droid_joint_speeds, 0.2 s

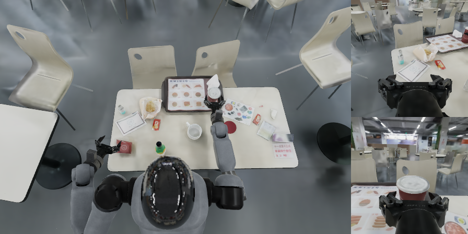R joints -66 72 20 89 19 -15 8, 638 -273 91, 96 -1 -29, -1 -100 0, 95. L joints 129 -70 -75 -135 -28 31 32, 300 347 174, 78 -22 -59, -28 -96 -1, 102. Camera -18 -14 1363, 36 0 -93, 1 -100 1

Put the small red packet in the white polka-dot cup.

[-0.40, -0.07, 0.09, 0.49, 0.02, -0.09, 0.07, 0.06, 0.00, 0.00, 0.00, 0.00, 0.00, 0.00, 0.00, 0.00]
